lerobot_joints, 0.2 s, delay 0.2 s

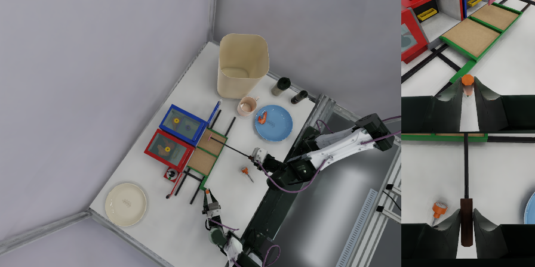R joints 64 82 49 -29 41 47, 215 -74 96, 75 3 -66, 9 -99 6, 18. L joints -6 102 11 81 38 6, 319 172 63, 71 -68 -14, -69 -72 0, 16. Camera 405 95 986, 10 -15 -98, -84 -54 0
{"right_j1.pos": 64.0, "right_j2.pos": 82.1, "right_j3.pos": 49.1, "right_j4.pos": -29.3, "right_j5.pos": 40.8, "right_j6.pos": 46.8, "right_grip.pos": 21, "left_j1.pos": -5.9, "left_j2.pos": 101.9, "left_j3.pos": 10.8, "left_j4.pos": 80.8, "left_j5.pos": 37.7, "left_j6.pos": 6.0, "left_grip.pos": 19}

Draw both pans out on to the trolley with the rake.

{"right_j1.pos": 60.2, "right_j2.pos": 84.0, "right_j3.pos": 52.3, "right_j4.pos": -25.4, "right_j5.pos": 36.6, "right_j6.pos": 42.3, "right_grip.pos": 0, "left_j1.pos": -5.9, "left_j2.pos": 101.7, "left_j3.pos": 11.0, "left_j4.pos": 79.2, "left_j5.pos": 37.6, "left_j6.pos": 6.3, "left_grip.pos": 11}
